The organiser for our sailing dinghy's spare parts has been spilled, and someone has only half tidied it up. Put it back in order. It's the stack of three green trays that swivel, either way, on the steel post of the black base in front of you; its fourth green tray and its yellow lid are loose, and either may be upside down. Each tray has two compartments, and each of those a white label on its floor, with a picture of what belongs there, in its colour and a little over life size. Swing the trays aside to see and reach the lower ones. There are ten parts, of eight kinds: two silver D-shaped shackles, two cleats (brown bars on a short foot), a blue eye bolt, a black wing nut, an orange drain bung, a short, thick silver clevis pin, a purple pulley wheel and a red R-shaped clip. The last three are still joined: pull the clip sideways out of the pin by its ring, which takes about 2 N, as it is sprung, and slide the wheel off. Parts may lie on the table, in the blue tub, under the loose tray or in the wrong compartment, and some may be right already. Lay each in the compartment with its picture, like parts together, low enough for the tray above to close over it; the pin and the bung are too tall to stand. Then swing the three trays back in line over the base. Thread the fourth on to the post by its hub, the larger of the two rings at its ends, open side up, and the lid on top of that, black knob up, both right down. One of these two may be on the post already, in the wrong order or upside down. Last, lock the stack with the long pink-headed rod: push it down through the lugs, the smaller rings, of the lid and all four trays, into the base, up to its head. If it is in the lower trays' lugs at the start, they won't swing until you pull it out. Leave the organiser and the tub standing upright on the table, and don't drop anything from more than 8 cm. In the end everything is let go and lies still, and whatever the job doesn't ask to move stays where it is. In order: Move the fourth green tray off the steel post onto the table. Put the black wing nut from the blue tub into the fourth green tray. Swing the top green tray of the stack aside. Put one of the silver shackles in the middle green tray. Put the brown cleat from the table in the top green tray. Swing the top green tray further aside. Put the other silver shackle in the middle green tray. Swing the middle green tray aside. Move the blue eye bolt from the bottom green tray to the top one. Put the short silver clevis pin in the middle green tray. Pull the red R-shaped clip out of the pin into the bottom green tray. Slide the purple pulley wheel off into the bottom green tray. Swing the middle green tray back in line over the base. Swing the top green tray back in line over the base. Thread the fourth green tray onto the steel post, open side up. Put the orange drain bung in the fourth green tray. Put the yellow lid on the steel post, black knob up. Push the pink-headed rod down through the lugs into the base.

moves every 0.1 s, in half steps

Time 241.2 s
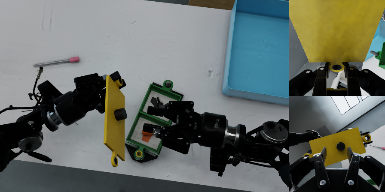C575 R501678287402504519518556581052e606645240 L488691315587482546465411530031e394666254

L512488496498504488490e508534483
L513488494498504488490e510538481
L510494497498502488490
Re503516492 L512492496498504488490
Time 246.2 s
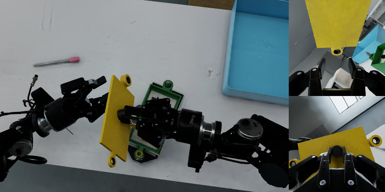C575 R490681290403510521523555580027e601652244 L480695312587483546462417540051e391674242

R522534511505508463490 L458544530475492527500
R523534509503506463490 L466542533475492527500
R523534509503506463490 L470538534475490527496
R522534511505506463490 L468538534475490527500
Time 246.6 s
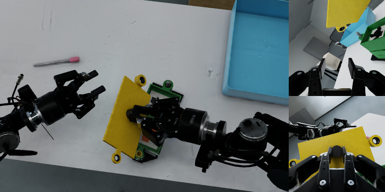C575 R494690292410535527541544580027e602645244 L473705319584510553475420554050e386665243

R521532509505504463490 L468536534475490527500
R521532509503504463490 L469536536477490527500
R522532511503504463490e490484513 L470536536477490525500
R519532510503502463490e484486518 L470536536477488525500
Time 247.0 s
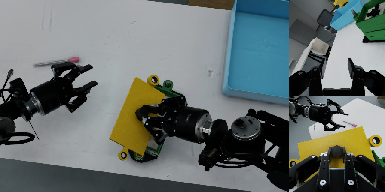C575 R500698294425558530554529579027e600640247 L466714326575536555485428567049e385660246

R519532510501502464490 L469538538475488527495
R517532510501502464490 L469536538477488525495
R519532510501502462490 L471534538479486525495
R519534510501500462490 L472536536477486525500
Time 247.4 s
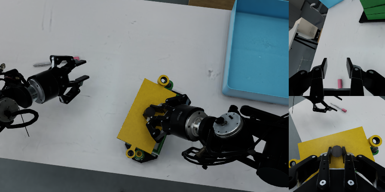C575 R505706296444577531562513577027e594636252 L459724333560560553491439579043e388658252

R520534512501500464490 L475534538477486525500
R520534512499500462490e440452534 L475534540479484525500
R509518507501498478490e453448522 L477534537479484525500
R501498510505498493490 L477536537479484525500
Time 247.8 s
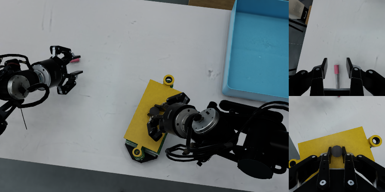C575 R508711297460586531563501578027e586629258 L452732340540578548491452587043e395658260

R503498504 L489518526488492514500
L493514521490492513500
Re484468502 L481522523488490518500
Re482462502 L489520524490492515500e545484536
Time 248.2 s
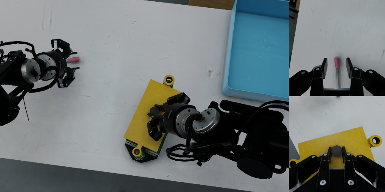C575 R508711297460586531563501577027e584626258 L448737344527587542490459591043e403657266

R503496504 L494510515493494509500e530480526
L494504515495496509500
L490510513495494509500
Re484474500 L493512511495494509500
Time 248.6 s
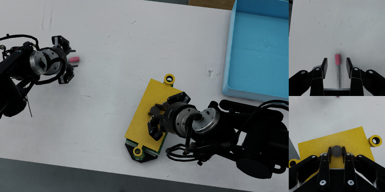C575 R508711297461586531563501577027e583625258 L446740347520590539489462592043e409655271

Re482472500 L495510511495496507500
L495506511495496507500e531488518
L495506509495496507500e531486518
L494504513497496506500
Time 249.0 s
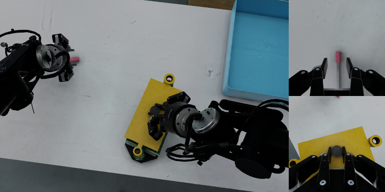C575 R508711298461586532563500578027e582622258 L445742348514592536487466593043e414654274

L497504508
Re488484500 L501502504
Re490486499
hold
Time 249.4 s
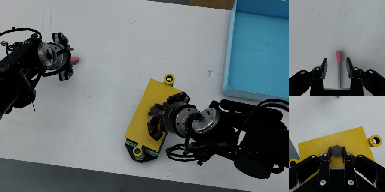C575 R508711298461586531563501578027e581620258 L444742349513593536487466593043e416655274

hold
hold
hold
hold
hold
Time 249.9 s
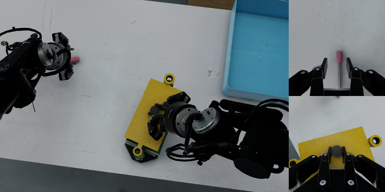C575 R508711298461586532563500578027e581620258 L444742349513593536487466593043e416655274

hold
hold
R502508498500498500490
R501514494500496502490
R503518494
